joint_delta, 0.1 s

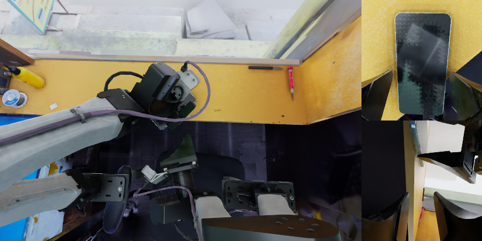R joints 95 110 20 36 75 -38, 150 -32 26, 95 24 -21, 20 7 98, 37. L joints -42 91 44 -9 0 5, 260 25 23, 42 -37 -83, -72 -69 -5, 86. Camera 92 -24 557, 22 3 -97, 4 -100 -2

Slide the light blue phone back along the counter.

R500500500501500500501 L502509501502503500501
